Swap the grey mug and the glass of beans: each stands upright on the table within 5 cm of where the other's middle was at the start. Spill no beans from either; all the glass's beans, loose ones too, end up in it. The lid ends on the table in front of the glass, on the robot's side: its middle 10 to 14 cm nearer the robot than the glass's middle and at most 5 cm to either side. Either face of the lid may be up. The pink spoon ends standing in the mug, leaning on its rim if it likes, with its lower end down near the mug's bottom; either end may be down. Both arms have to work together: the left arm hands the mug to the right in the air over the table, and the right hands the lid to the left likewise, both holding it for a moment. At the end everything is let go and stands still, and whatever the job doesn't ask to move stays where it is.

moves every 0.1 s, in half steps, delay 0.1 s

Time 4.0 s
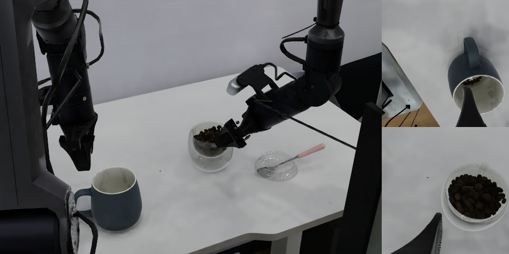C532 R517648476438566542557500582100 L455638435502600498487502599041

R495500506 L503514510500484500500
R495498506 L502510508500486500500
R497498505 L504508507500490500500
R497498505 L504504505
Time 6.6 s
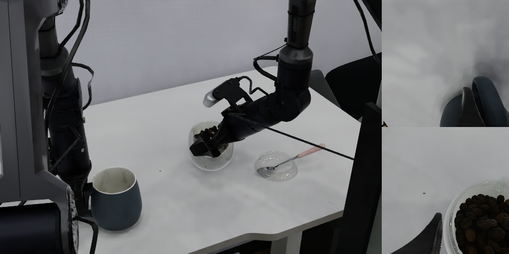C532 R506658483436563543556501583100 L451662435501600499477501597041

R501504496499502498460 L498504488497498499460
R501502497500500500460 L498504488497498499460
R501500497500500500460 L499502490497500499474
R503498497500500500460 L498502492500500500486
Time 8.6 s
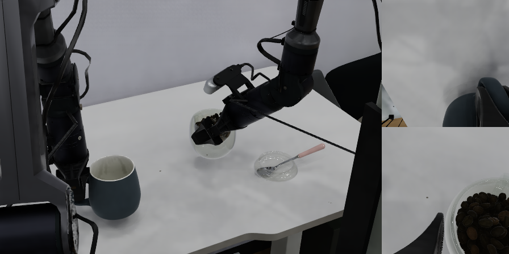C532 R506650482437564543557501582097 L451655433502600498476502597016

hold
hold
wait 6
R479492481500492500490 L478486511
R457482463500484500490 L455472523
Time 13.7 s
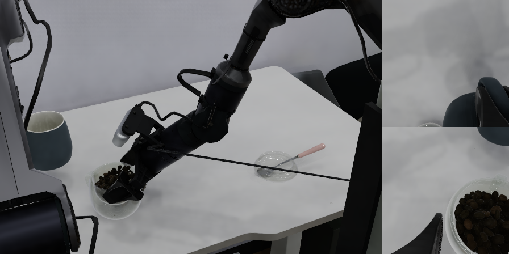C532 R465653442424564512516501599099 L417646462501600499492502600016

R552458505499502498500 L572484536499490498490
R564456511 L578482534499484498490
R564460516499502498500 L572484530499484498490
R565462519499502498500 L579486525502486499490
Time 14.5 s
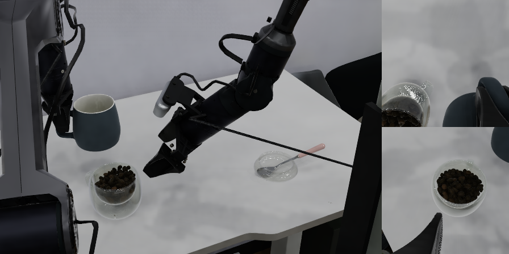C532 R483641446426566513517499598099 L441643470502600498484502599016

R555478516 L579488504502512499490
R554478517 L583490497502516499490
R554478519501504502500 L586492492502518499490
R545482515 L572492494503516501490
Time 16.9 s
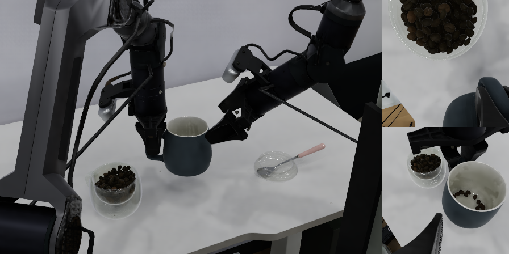C532 R508631455425563518524501597099 L483646456501600495492505600016

L508494504506498498490
L508494504506498498490
L508494504
L507496502
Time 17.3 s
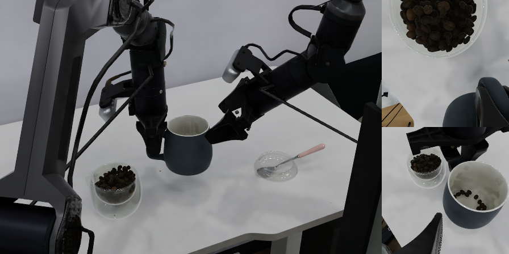C532 R508631455425563518524501597099 L483646456501600497491503600016

L504498501
hold
hold
hold
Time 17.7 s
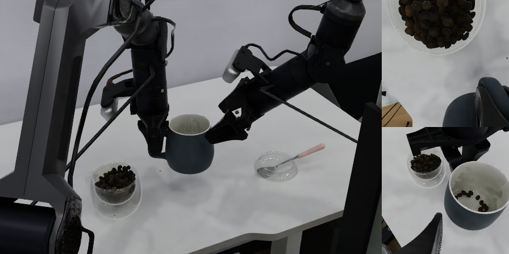C532 R508631455425563518524501597099 L484645457501600498491502600016

R484512503500502500500
R468524504
R455534510498502501500
R451536511
R454534513
R459530511
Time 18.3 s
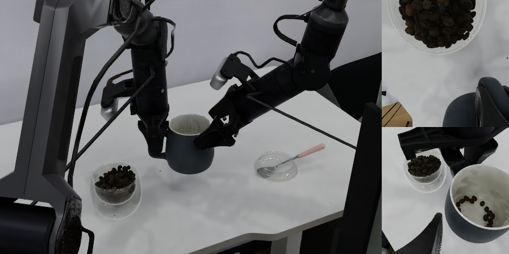C532 R503636457425563518526502597099 L484645457501600498491502600016

R471522507
R475518506
R477518505
R477518505
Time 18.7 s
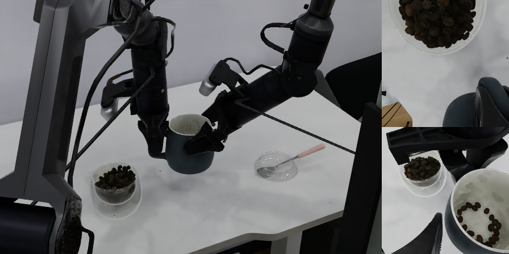C532 R499639458425563518526502597099 L484645457501600498491502600016

R482514504
R483514505
R483514505
R480514504
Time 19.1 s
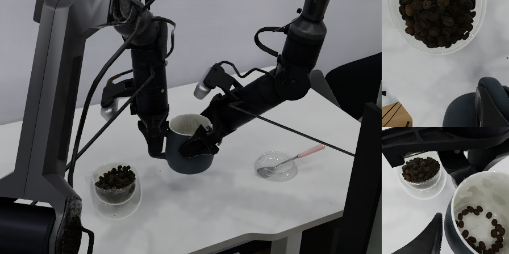C532 R497641458425563518526502597099 L484645457501600498491502600016

R484510503
R488508502
R492508501
R494506500
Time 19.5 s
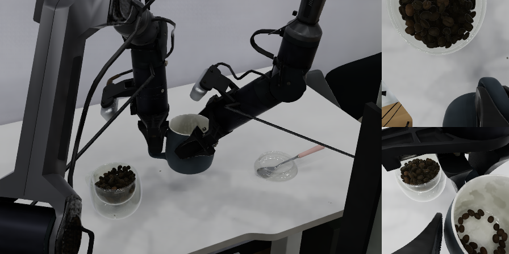C532 R495642459425563518526502597099 L484645457501600498491502600016

R494506500
R494504500
R498502501500500500460
R502500499500500500460
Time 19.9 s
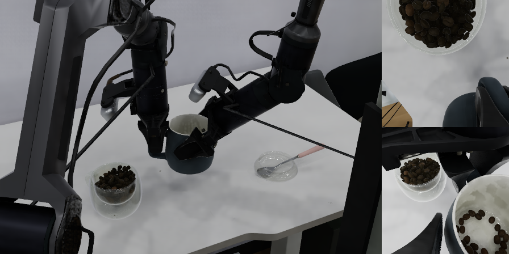C532 R494642458425563518525502597089 L484645457502600498491502600016

R503500501500500500460
R503500501500500500460
R502500499500500500460
hold
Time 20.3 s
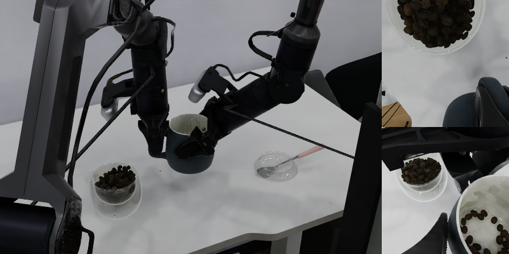C532 R494642458425563518525502597090 L484645457502600498491502600016

L500500500500500500532
L498500501500500500532
L498502501500500500525
R496490501 L497510497499500503506
R491486505 L497512497
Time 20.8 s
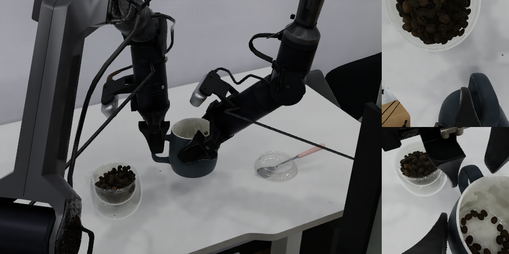C532 R496644458426565518525502597090 L484644458502600500490501600046

R493486504 L497510497
R493486504 L498510494
R493486504 L496506495
R493488504 L494500495
R496492508 L477478495
R501496508501504502490 L462454493501500502500
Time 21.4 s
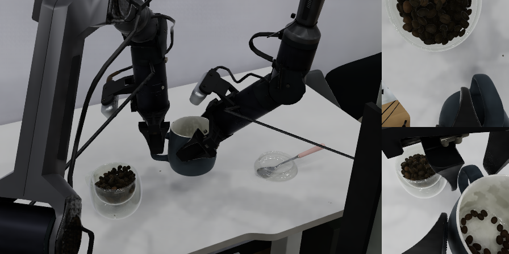C532 R495643458425564518525502597090 L484644457502600499490501599046

R510500526501510502490 L440440490511496501500
R520506544501516502490 L424436484520494502500
R524508549500518500490 L429450487520494504500
R533516557499522498490 L434450489529496506500
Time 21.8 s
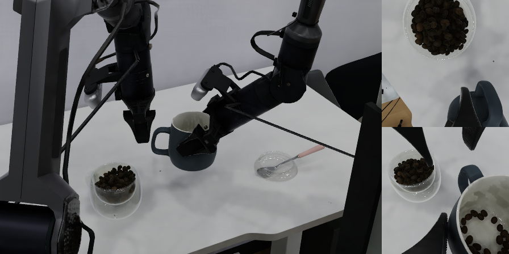C532 R496642463425562523531502595090 L475634455502600506486494599046

R538526561499524496490 L434446485535496506500
R533526550499520496490 L450456487531498505500
R533530550499522498490 L452452488535500506540
R531532553499522498490 L452446486538502507540
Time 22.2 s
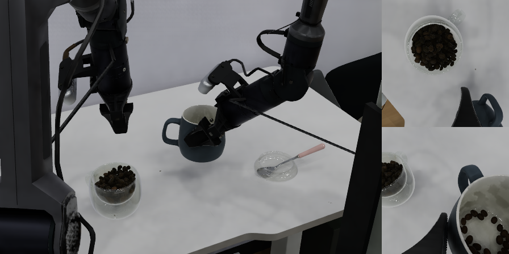C532 R501645472429563531541502591090 L467627453499597523484478596060

R530536555499524498490 L452442482543506510540
R530538555499524498490 L457440482545508511521
R523540545500520500490 L464444484545512511509
R518542536500518500490 L468448485545512511500
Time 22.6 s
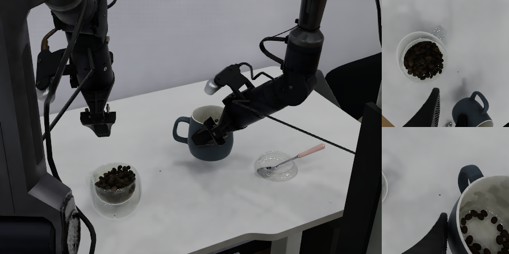C532 R506650480433563540552501585090 L461619449496590544488455589099

R512544525500512500490 L473452488543514511500
R508546518500510500490 L477454488543516511500
R504542511502506499490 L480456490542516512500
R502538508 L484460490542516512500
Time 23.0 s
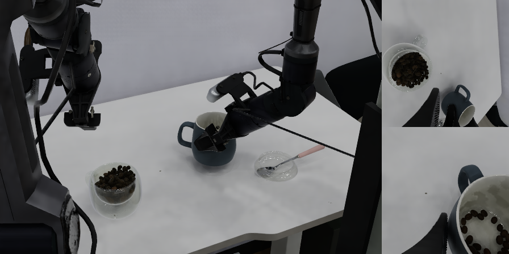C532 R507656483435563543557502582090 L457613446496577564496436577099

R501526504 L487462492539516511500
R500518500 L487464493538516509500
R500512500 L489466493536514508500
R500510500 L494468494535514504500
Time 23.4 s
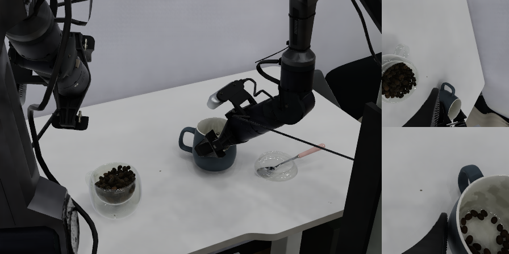C532 R507659483436563544557501582090 L455609445498565576504424565099

R500508500499500498514 L494470494532512502500
R500508500497500499512 L496472493532512502500
R500508500497500499510 L496472495529510499500
R506516494496500495500 L498474494529510499500
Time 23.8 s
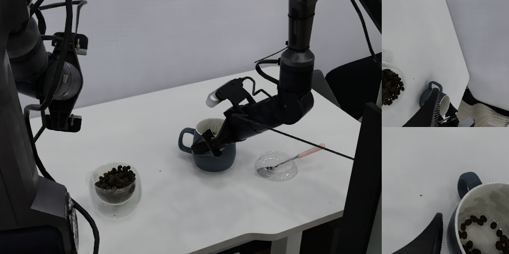C532 R506657485434560545557501582099 L453605443503550587507414550099

R512518492494502494500 L498478494527510498500
R512518490494500494500 L498482494524510497500
R510518491496500493500 L500488494522508495500
R508514493 L500490494519508494500
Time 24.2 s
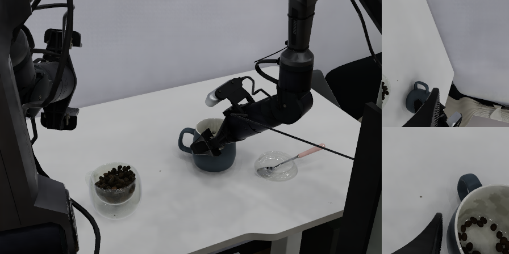C532 R506658484435561545557501582099 L453602443508538592507407537099

R506512494 L501494496515506495500
R505508496 L501496496510504497500
R503504497 L503500497
L499500496
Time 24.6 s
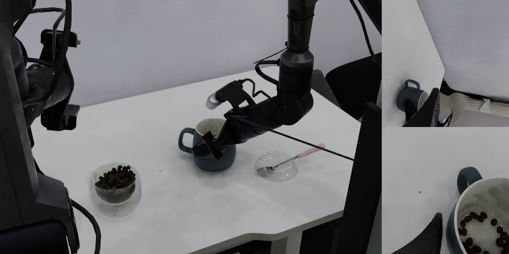C532 R507659484436562545558501582099 L453601443511531594505405531099

L499502496
L499504496
hold
hold
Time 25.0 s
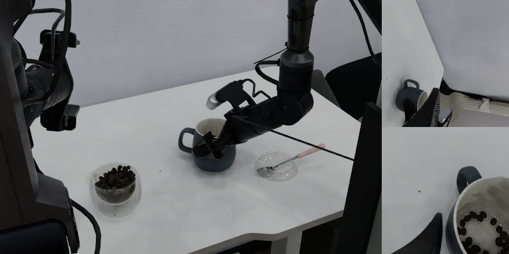C532 R507659484436563545558501582099 L453601443511531594504405531099

hold
hold
hold
R513480489
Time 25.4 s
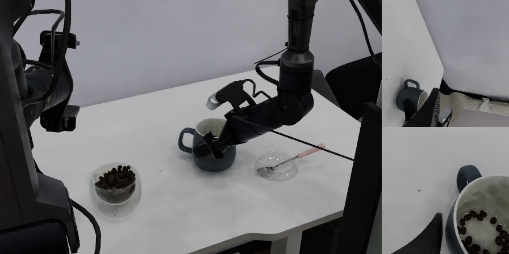C532 R507659484436563545558500582099 L453601442511531594505405531099

R527460481
R541442477
R544434480
R551440488506498492500
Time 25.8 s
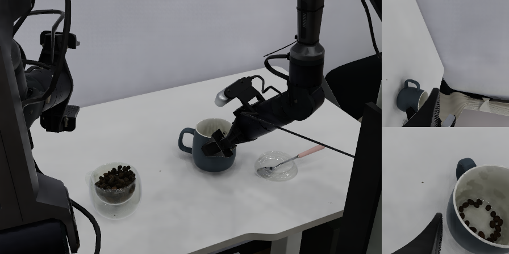C532 R514654479438565544558501581099 L453601442511531594505405531099

R556446497510494484500
R561458500512486471460
R570470501511482461460
R572478502509480455460
